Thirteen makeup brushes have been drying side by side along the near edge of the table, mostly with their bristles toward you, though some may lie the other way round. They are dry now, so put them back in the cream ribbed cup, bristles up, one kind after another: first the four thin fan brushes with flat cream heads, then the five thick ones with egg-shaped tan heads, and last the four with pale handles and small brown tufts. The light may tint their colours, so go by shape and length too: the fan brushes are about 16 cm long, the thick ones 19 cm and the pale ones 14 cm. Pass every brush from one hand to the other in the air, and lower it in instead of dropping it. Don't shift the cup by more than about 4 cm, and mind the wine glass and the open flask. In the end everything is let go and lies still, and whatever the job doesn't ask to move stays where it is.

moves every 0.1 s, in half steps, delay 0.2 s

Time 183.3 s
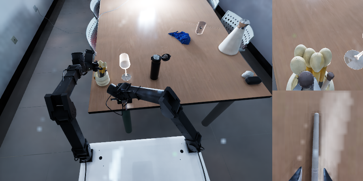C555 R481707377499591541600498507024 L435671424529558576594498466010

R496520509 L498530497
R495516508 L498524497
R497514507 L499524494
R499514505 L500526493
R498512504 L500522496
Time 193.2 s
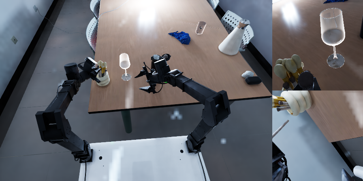C555 R502666383420557520537573442069 L440656409548536580580520443010

L472502543476480491491
L476502533480482494491
L486508527481484493491
L490508530482484494491
L490510530482484494491
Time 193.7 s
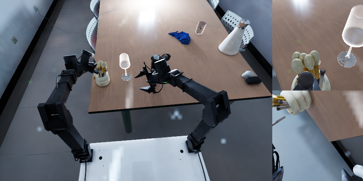C555 R502666382420557520537573442069 L434657417538547580588508453010

L493510523485488495491
L494504513491492496491
L498504508493494497491
L501504509493494497491
L503506512493494497491
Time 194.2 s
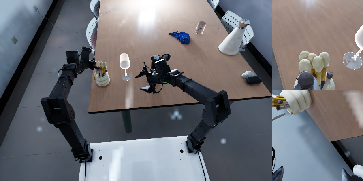C555 R502666382420557520537573442069 L433659423532553578592502461010

L503508512493494497491
L503506512493494497491
L501504509495494499491
hold
hold
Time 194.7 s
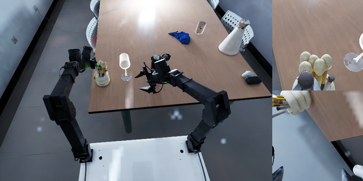C555 R502666382420557520537573442069 L433661426529557577594499465010

hold
L500496500
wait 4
L501514497
L500530496
L499552494
L496558493
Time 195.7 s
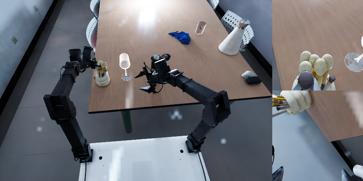C555 R502666382420557520537573442069 L433665425528559576594498466010

L497556495
L495544496507502500491
L497526499507502500491
L497522499
L499520498
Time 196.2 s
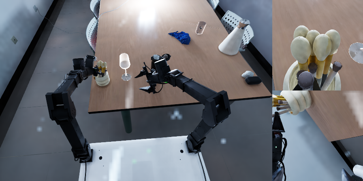C555 R502666382420557520537573442069 L433679423528559576594498467010

L498522497
L499520498
L499518498
L499518498
L499516498
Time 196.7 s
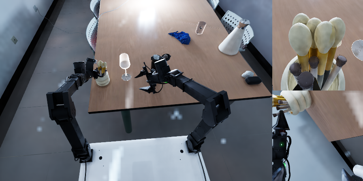C555 R502666382420557520537573442069 L432683423528558577594498467010

L501516497
L501516497
L502510499
L500506500
hold
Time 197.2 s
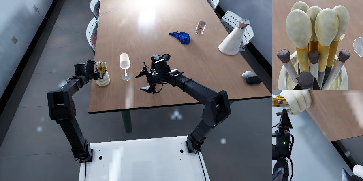C555 R502666382420557520537573442069 L432686422528557577594498467010

hold
L502502499502502499516
L502502499502502499516
L502502499500502500513
hold
hold
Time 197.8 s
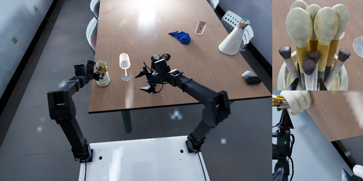C555 R502666382420557520537573442069 L432686422529557577594498466024

hold
hold
L497492490
L492486479
L485468460500500500510
L483450449503500501510
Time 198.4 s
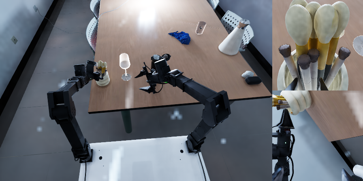C555 R502666382420557520537573442069 L432686421529557576594498466025

L480440444503500501516
L481440441500500500512
L481440441497500499521
L483438442497502499515
L487444452500502500518
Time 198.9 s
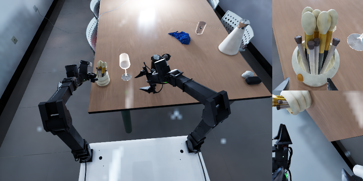C555 R502666382420557520537573442069 L426673408529557577594498466051

L490448461500502500511
L495470477500502500506
L498488489
L501498497
hold
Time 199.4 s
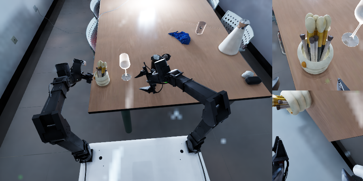C555 R502666382420557520537573442069 L424664401529557577594498466068

hold
hold
hold
hold
hold
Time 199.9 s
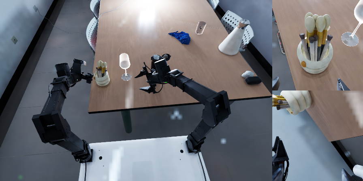C555 R502666382420557520537573442069 L424664401530557577594498465068

hold
hold
hold
hold
hold
